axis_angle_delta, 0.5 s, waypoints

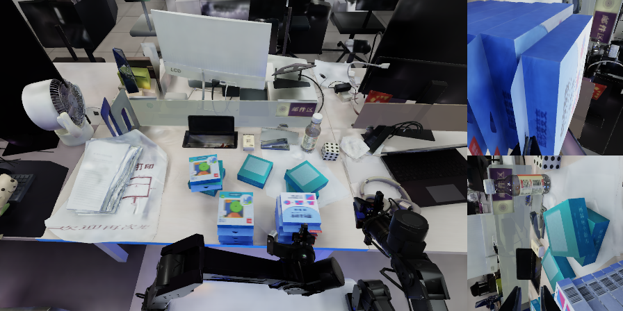R 231 -289 228, 90 8 -42, -42 -3 -91, 14. L 182 -140 148, 87 -24 -42, 43 0 90, 2. Camera -99 62 858, 63 1 -77, -1 -100 -2

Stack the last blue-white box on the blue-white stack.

right position: 0.0 0.0 0.0; rotation: -0.19 0.60 0.78 0.1; gripper: 1.5
left position: 0.0 0.3 -0.1; rotation: 0.97 -0.20 0.15 1.1; gripper: 0.0
